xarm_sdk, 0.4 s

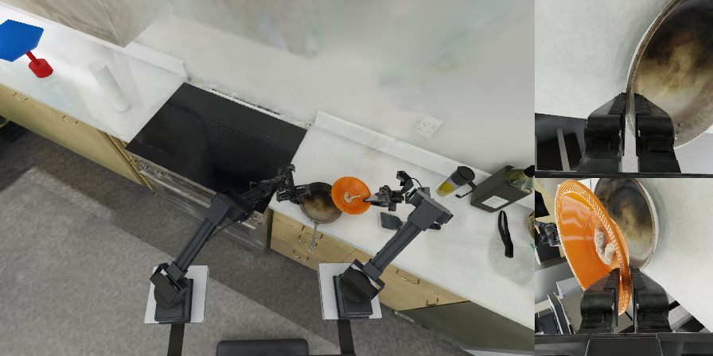R 343 -434 141, 24 78 -57, -18 -54 -82, 10. L 382 -176 44, -2 -46 -89, 2 -89 46, 7. Camera -121 6 1205, 48 -3 -88, -2 -100 2
right.set_servo_cartesian([343.4, -433.8, 140.9, -124.9, 0.5, -17.5])
right.set_gripper_position(133)
left.set_servo_cartesian([381.7, -175.6, 43.6, 152.8, 1.4, 0.5])
left.set_gripper_position(93)

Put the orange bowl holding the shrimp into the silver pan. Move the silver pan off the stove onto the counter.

right.set_servo_cartesian([343.7, -434.1, 141.3, -124.9, 0.4, -17.5])
right.set_gripper_position(106)
left.set_servo_cartesian([390.8, -189.9, 25.9, 151.0, 0.2, 1.0])
left.set_gripper_position(0)
